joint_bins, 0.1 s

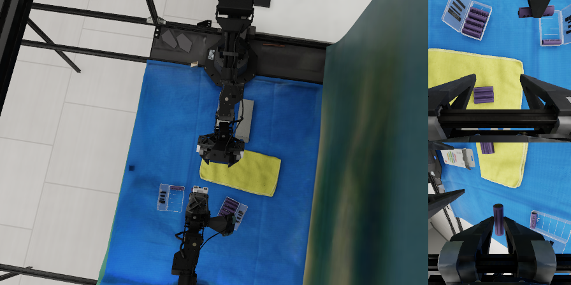R joints 4 -8 39 5 18 91, -34 -55 150, -6 65 -76, -3 -76 -65, 13. L joints 4 -7 34 -6 26 7, 15 54 144, 0 -59 -81, -100 -2 1, 65. Camera 25 -94 1302, -3 18 -98, 99 16 0

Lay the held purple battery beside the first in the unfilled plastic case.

135 141 120 137 139 128 22 132 136 127 129 139 129 255
